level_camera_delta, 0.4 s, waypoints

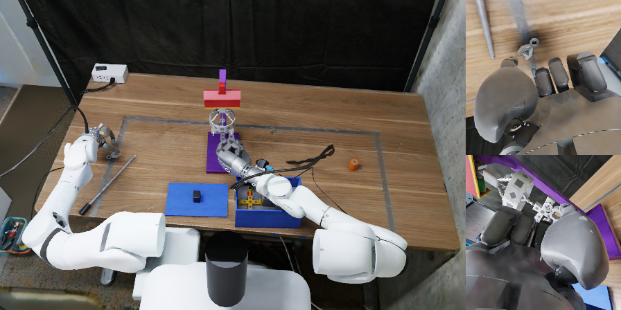R 7 1137 891, 0 20 98, 100 10 -2, 25, tips 11 -142 238, 15 -180 241, 17 -136 140, 37 -141 133, 51 -143 120. L -435 1250 947, 18 98 11, -49 -1 87, 37, tips -39 140 238, -37 186 239, -8 145 143, 13 145 141, 30 153 122. Camera 1292, 1 81 59, 100 -1 0

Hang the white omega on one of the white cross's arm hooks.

R502504508501501500475i500500500m500500500 L500500500500500500503t500500500i500499500r500500500
